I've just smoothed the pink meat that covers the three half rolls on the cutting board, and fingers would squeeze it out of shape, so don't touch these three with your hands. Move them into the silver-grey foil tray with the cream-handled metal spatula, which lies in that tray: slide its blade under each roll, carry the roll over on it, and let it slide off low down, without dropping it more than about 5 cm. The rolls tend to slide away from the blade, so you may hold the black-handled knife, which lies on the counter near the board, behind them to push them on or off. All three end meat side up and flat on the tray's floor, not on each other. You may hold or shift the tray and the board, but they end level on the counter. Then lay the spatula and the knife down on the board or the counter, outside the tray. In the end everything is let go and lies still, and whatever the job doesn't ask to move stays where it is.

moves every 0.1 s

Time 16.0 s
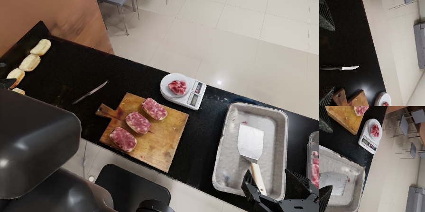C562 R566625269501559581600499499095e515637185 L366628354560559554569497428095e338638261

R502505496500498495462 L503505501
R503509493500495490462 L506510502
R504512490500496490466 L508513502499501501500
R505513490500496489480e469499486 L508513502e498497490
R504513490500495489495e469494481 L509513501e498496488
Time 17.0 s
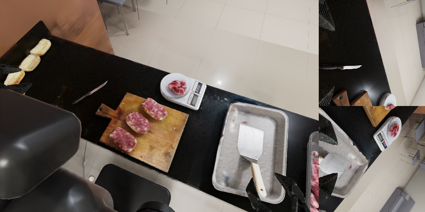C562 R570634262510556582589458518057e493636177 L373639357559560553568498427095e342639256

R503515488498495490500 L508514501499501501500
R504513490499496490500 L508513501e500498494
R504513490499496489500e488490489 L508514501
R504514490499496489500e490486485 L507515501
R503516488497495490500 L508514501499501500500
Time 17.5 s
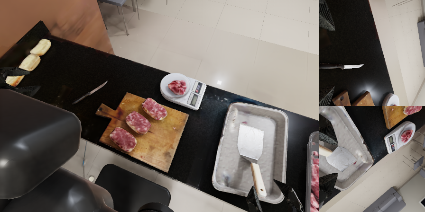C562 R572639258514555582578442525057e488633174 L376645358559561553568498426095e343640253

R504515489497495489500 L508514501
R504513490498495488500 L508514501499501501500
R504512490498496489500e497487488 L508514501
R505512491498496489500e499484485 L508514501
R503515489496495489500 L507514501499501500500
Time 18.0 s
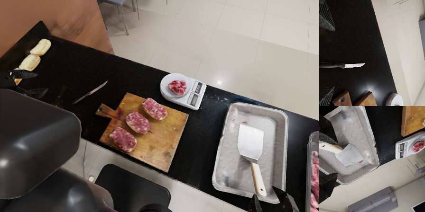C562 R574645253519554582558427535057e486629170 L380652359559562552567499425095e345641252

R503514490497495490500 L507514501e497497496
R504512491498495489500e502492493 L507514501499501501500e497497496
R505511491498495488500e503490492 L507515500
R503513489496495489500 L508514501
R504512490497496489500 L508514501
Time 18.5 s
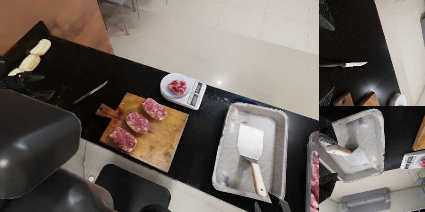C562 R575651249523554581540419543057e487627168 L383657360559563551566499425095e345640251

R506510491497496488500 L508514501499501501500
R506510492497496489500e504497498 L508514501e496497499
R506510495498497492500e504496497 L508514501
R503512497498497494500 L507515500
R504511499499498494500 L508515501499501501500
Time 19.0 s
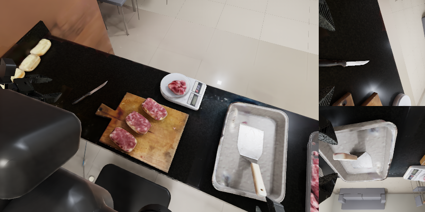C562 R577657246526554580522416549057e488628169 L387664361559563550565499424095e345640250

R505510500499498494500 L508514501
R504509504500499497500e503500500 L508513501
R504508509e504498498 L508514501499501501500e495497501
R502511509 L508514501e494497502
R502510510 L508514501
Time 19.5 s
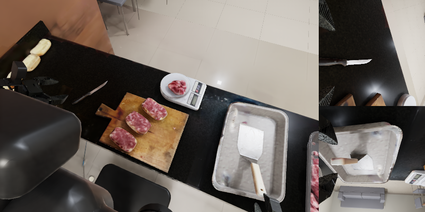C562 R579663248528553580518415550057e490629170 L391671362558565549565500424095e344640250

R504509510 L508514501
R504507512e505499499 L507514501499501500500
R505507513e506497497 L507513501
R502509512 L508513502499501501500
R502508512 L508513502e496499504
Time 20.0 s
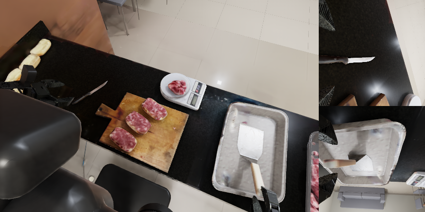C562 R581667254528553580518415550057e493630171 L394677363558566548564500423095e345641251

R504506513 L508512502
R504505512e507497497 L506513500
R504505511e507494495 L505512500
R501507508 L505510501500501501500
R501505508 L505508501
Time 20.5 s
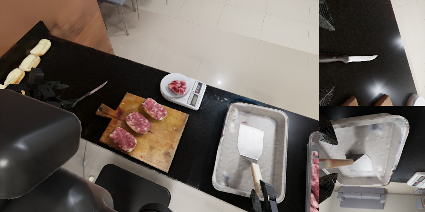C562 R583670258528553580518415550057e495630171 L397682364558566547563500423095e345641252

R502503506 L504506501
R502503506e505493495 L502506501
R502503506e506491493 L502507501e496498502
R499505505 L501507500e495497502
R500504505 L500507498
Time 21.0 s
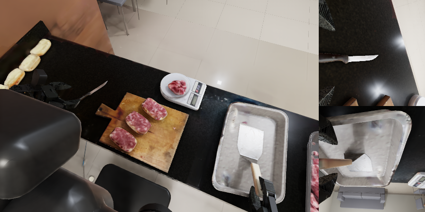C562 R584671261528553580518415550057e497629170 L398685364558566547563501422095e344640252

R501502505 L500507499
R502502504e505494495 L501506499
R502502504e506492494 L501506499
R499504502 L501505499
R499502503 L500505499
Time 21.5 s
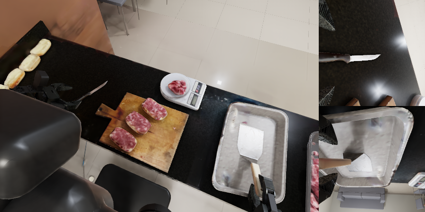C562 R585673263528553580518415550057e499627169 L398687364558566547563500422095e344640252

R500502503 L500505499
R501501503 L500505499
R501501503e505493495 L500504499
R501501503e506491494 L500504499e496497502
R498502502 L500504499e495497502
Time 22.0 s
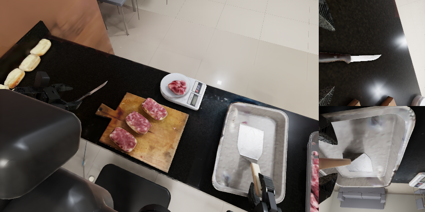C562 R585673264528553580518415550057e501626168 L398688364558566547563500422095e344640252

R499501502 L500505499
R500501503 L501504499
R501501503 L501504499
R501501503e505495497 L500503500
R501501503e505494496 L500504499
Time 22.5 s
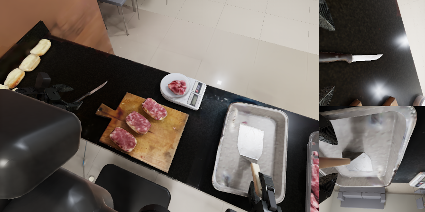C562 R586674265528552580518415549057e502625168 L398690364558566547563500422095e343640252

R499503502 L500503499
R500501502 L500503499
L500502499
L500502499
hold
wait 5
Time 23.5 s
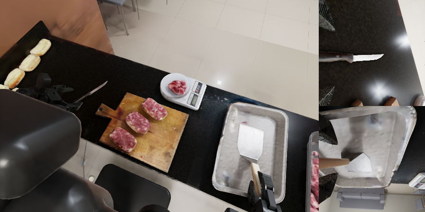C562 R586674266528553580517415550057e503624167 L398691364558567547563500422095e343640252

R502500504500500500460 L500504501499500500460
R504501507500500500460 L501507502499500500460
R503500508500500500460 L501505503500500500460
R502500505500500500470 L501503503501500500460
R500500503500500500482 L500501502501500500460
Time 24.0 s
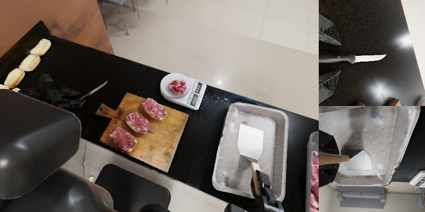C562 R587674269528552581517415549015e504625168 L398693365558567547563500422043e343640253

R499503500499500500485 L501499501500500500460
R499503499499500500485 L500499501500500500464
R499503498499500500485 L499501501500500500477
R499503498 L499501501500500500481
R499502498 L499501500499500500481
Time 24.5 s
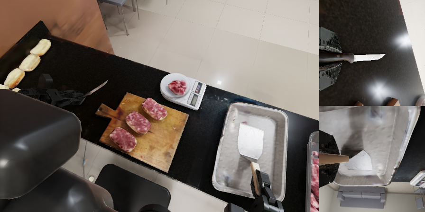C562 R587674269528552581517415549015e504625169 L399693365558566547563500422020e344640253

R499502499 L499500500499500500481
R499502499
R499496499 L499494500
R500491499e503492494 L499488500
R500492499e503492494 L501488501
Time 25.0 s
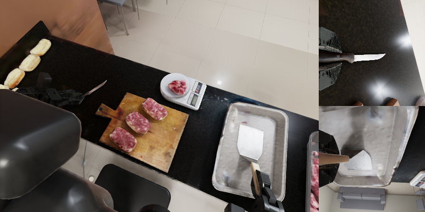C562 R587673268528553580518415550015e504624168 L398691365558567546563499422020e343640253

R501488501 L502486501
R501483502 L502484501
R502479503 L502481501
R502476504502500499490 L502480501
R502481504 L502485502
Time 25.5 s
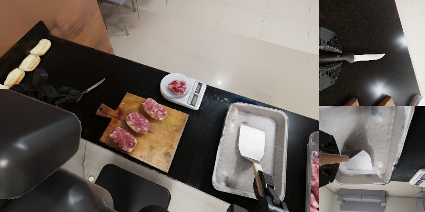C562 R586668267528555579518417552015e504622166 L398685364558568546563499422020e342639254

R502481504 L503487502
R501479504502499500490 L503487500
R502476505 L503485500
R502476504 L503485500
R501479504 L503487500
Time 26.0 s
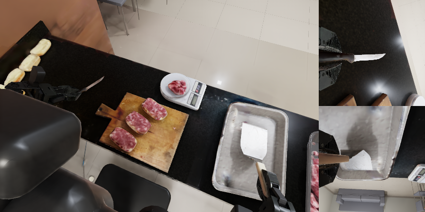C562 R586662267527556579519417552015e505620165 L398681364558568546563499423020e342639254

R499480503502499499490 L504489498
R497479501501497499490 L505491495501500499490
R497480501502497499490 L505493494
R494486499502497499490 L505495493500499499490
R490490497502495499490 L506496491
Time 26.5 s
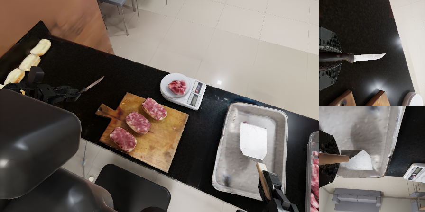C562 R584657266524556579516417554015e506617163 L399678362558567547564499423020e342639253

R489490495502494500490 L507497489499500499490
R491491494502495500490 L508498488
R490492495502495499490 L508497488499500498490
R489492496502494499490 L508498487
R490493495502494500490 L507498488
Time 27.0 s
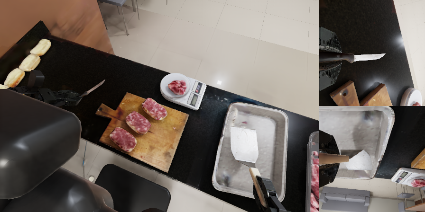C562 R577657262514557581510418556015e505613160 L402678355558567546565496424020e344638248

R490492495502495500490 L508497488500500499490
R490492496503495500490 L508497488499500498490
R491492497503495500490 L507498489e496494493
R491493496502495500490 L507498489499500499490e494492493
R489491497502494499490 L506497489
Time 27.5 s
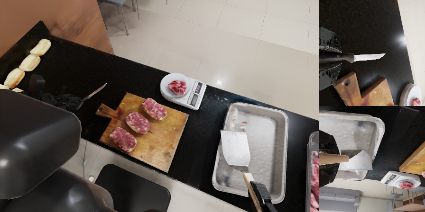C562 R570656258506557582505418557015e506610159 L405678350559567545566493425020e344636243

R489492497502494499490 L507497488500500499490
R489492497502494500490 L508498487499499498490
R489492497502494500490 L508498488
R490492498503494500490 L508497489e495492493
R490492499503494499490 L507497489500500499490e493490493
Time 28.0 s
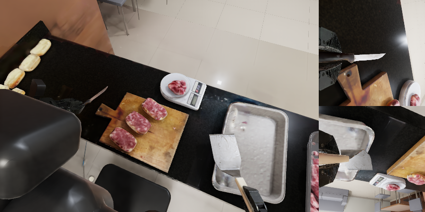C562 R564657254497557582498418557015e506608158 L407678344559567545567491426020e344634238

R489492499502494499490 L506498488499500499490
R489491499502494500490 L506497489
R488492499502494500490 L508497488499500499490
R488492499503494500490 L508497488
R489491500503494500490 L508497489500500498490e493489493
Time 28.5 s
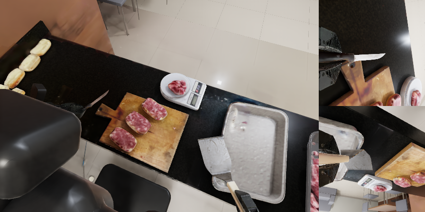C562 R557657252488557581493418557015e507607158 L409678339559568544568489427020e344632234

R490491501502494500490 L508498489e491487493
R488491502502493500490 L505499487499500499490
R487492501503493500490 L508498487
R487492501503494500490e504490497 L508497488499500499490
R487492502503494499490e504487496 L508497488499500499490e492488495
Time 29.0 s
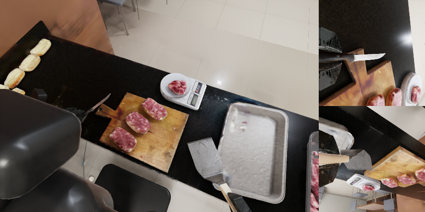C562 R550656250479557579486418555015e509605158 L412679333559567544569486429020e343626230

R487493500501493499490 L508497489e489486497
R487492501502494500490 L506498488499500499490
R486491503503494500490 L508497487
R485492504503493500490 L508497488499500498490e493486494
R486492504503493500490e506489498 L508497488e489484497
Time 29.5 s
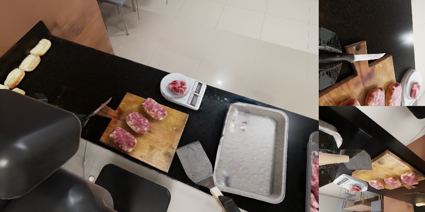C562 R543656248471558576480419555015e510603158 L415678328560567544569484430020e340621227

R486491504503493500490e506485497 L506498487499500499490
R485492501501493501490 L508498487
R485493503501494501490 L508497489499500498490e492486497
R485493505502494500490 L508497488e489484499
R484493504502493500490 L507498488500500499490
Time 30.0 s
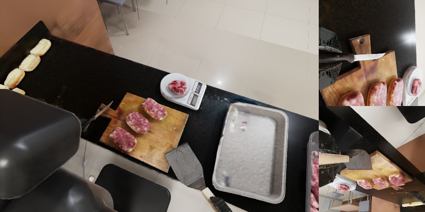C562 R537656247463559572474419553015e512599157 L417678323560567543570482431020e336615226

R484492505503493501490e505485498 L509498487499500498490
R484492506503493501490e506481497 L509497487
R483494502501493500490 L507497489499499498490e490485501
R484494503502494500490 L508497488e488484503
R484492505503494501490e504487499 L507499486
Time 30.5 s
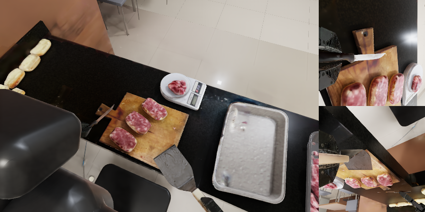C562 R529656247455558568468419548015e514595156 L420679317561567543571480432020e333608224

R484492507503494501490e506482498 L508498486499500498490
R483494504501494501490 L508497488
R485494504501494501490 L507497489499499498490e493490503
R486494505502495501490 L507497490e491490505
R486494505502495501490e507482500 L507498490
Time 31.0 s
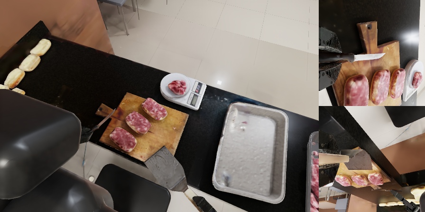C562 R523656248449558563463419545015e516590156 L422679311561566543571478433020e331603224

R488493505502496501490e508477500 L506498492499500499490
R490494502500496501490 L505497495
R491495503501497502490 L504496497
R491494505502497501490 L504496498e494496506
R490494505502497501490e505486501 L504496498e492496507
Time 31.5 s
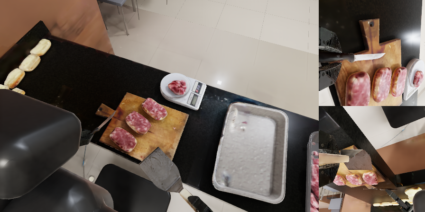C562 R519656248446559560461419544015e518585156 L423679309561567543572477434020e330601224

R491493506503498501490e506483501 L504498497499501498490
R491494503501498502490 L503498498
R492494503501498502490 L502497500
R493494505502498501490 L502497501
R493494505502498501490 L502497501e493497507
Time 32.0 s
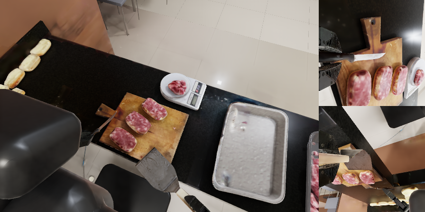C562 R516656248444559558460419543015e519580156 L423679308562567542571476434020e330600225

R494494505502498501490e505491502 L503497501e492497509
R494494506502498502490e506490502 L502497500
R493494504502498502490 L501498501
R494494505 L501498501
R495494505
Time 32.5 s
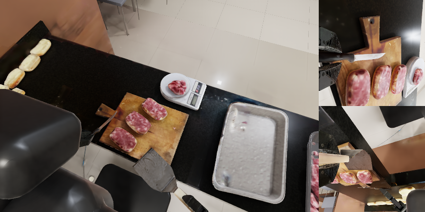C562 R515656248443559557459419542015e520578157 L424678308562566542571475434020e328600227

R495494505502499501490 Le492497510
R495494505e504494502 Le491496510
R495493505e504493502
R494494504501498502490
R495494505502498502490
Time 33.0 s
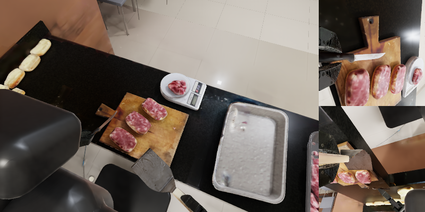C562 R513656248442559556458419542015e521576157 L424678308563566542571475434020e326599229

R495494505
R495494505 Le492496510
R495493505502499501490 Le491496511
R496493505
R497493505
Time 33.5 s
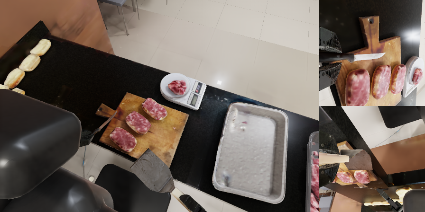C562 R513656249441559555457419541015e521576158 L424678308562566542571475434020e324598231

R497494505
R497494505
R497494505
R498495504
R499497502
R500498501
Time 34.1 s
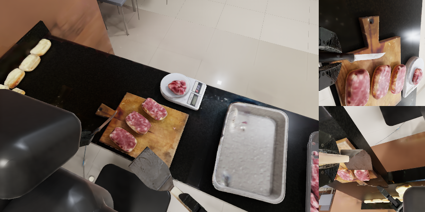C562 R512654250441558556458418539015e522576158 L424678308562566542571475434020e324598232

hold
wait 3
R498506502 L503503497499500501490
R496511504 L506506494498501502490
R495514504 L510505493498501501490
R494513505 L510504494499501501490
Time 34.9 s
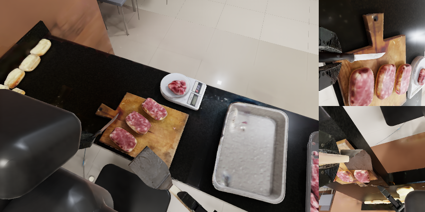C562 R511658251441558557458418539015e523578158 L425681306560569540571476434020e324601234

R494513505 L510505493498502501490e497512513
R495513504 L510505493498502501490e496512515
R495513504 L508504495
R495513504 L507503495499501501490
R494512505 L504502498
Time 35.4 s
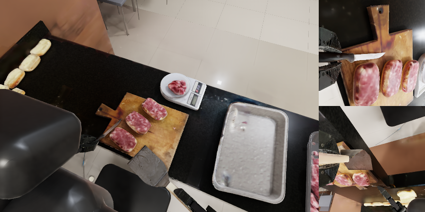C562 R508664254441557556458418539015e525581159 L428684303559572537571476433020e323605238

R494511505 L504498500
R491507507 L502499500e495499509
R490504508 L502499499e494499511
R490503507 L501500498
R490503507
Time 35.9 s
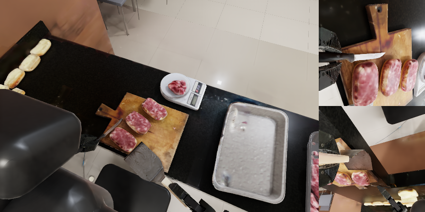C562 R504666258441557557459418539015e527583160 L429683304559571537570476433020e322606240

R489503508
R489503508
R489503508 Le494498512
R488503508 Le493498513
R488503508 L501501498
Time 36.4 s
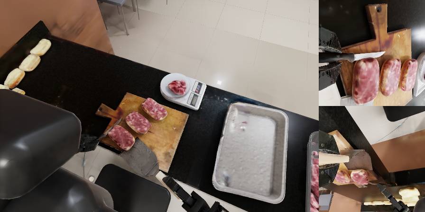C562 R499666263441557557459418539015e529584162 L429683303560571537570476433020e320605243

R488503508
R490503507
R490503507
R489503507 Le494497512
R488503507 Le494497513
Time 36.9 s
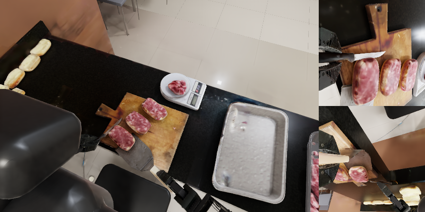C562 R494666268441557557459418539015e531586163 L429683304560571537570476433020e320605244

R488503507
R489503508
R489503508
R489502508
R489502507 Le495497512
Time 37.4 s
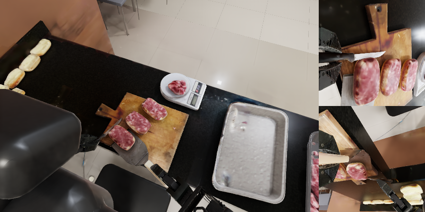C562 R488666273441557557459418539015e535588166 L429683304560571537571476433020e319604246

R489503507 Le494496513
R488503507
R488503507 L499500499
R491503505
R495502502 L497499502
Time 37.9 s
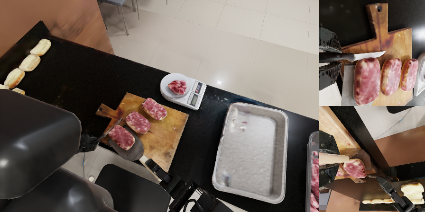C562 R484666277441557557459418539015e538590169 L429683303560571537570476433020e318604248

R497501500 L495497505e493490512
R500498498501500501490 L493494508502500499490e492485510
R502496496 L491493509503500498490
R503491497502501502490 L491491505503500497490
R502487498502501503490 L492489504504499497490
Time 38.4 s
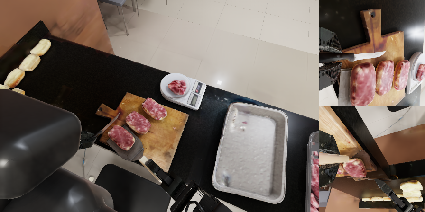C562 R484664276439554558460416537015e536590168 L426679306563567539569475432020e315596250

R502490498502500503490 L494492502503499498490
R501494499 L497497500e497491506
R501497500 Le496495511
R500496500
R499495499
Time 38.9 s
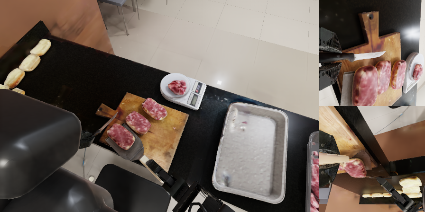C562 R485661276438553558461415536015e535589167 L426677306564565541569475432020e314593250

R499496499501501501490
R499496499
R499497499 Le497498510
R499496499 Le497497512
R499496500
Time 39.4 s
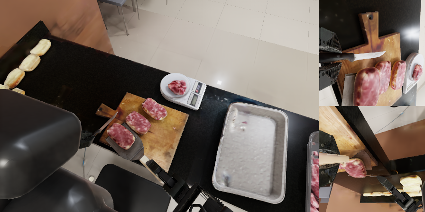C562 R485660276438552559462415535015e534588166 L425677307564565541569476432020e314592253

R499496500501500501490
R499496500
R499497500
R500497499 Le497498511
R499496499500500502490 Le497497512
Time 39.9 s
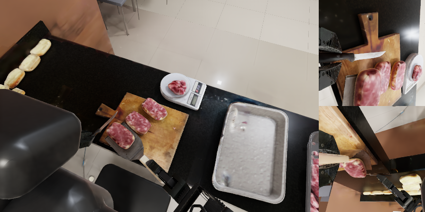C562 R485659276438551560463414535015e533588165 L425677307564565541569476432020e313592254

R499496500
hold
hold
hold
hold
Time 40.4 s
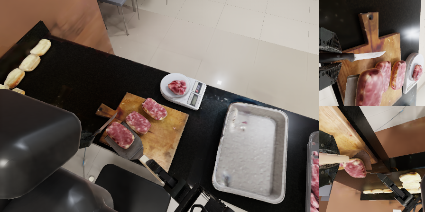C562 R485658276438550560463414535015e533588165 L425677307564565541569476432020e313591256

hold
hold
hold
R505500498500501500490
R511500496500503500490
R516501496500505499490
